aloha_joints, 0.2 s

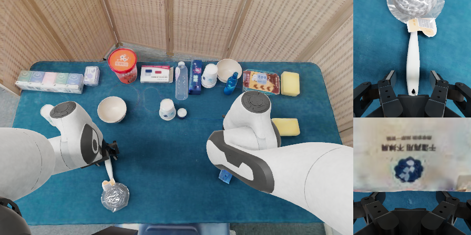R joints -1 15 13 -138 -8 152 85, 487 -148 66, 0 -1 -100, -92 38 0, 85. L joints -8 11 17 -152 -15 148 130, 348 304 24, -23 -12 -97, -47 88 0, 58. Camera 243 21 854, 36 4 -93, 13 -99 1
[-0.136, 0.198, 0.295, -2.656, -0.264, 2.581, 2.269, 0.68, -0.025, 0.266, 0.220, -2.405, -0.139, 2.658, 1.487, 1.00]

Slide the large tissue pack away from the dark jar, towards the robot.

[-0.136, 0.198, 0.295, -2.656, -0.264, 2.581, 2.269, 0.68, -0.024, 0.276, 0.223, -2.396, -0.134, 2.659, 1.486, 1.00]
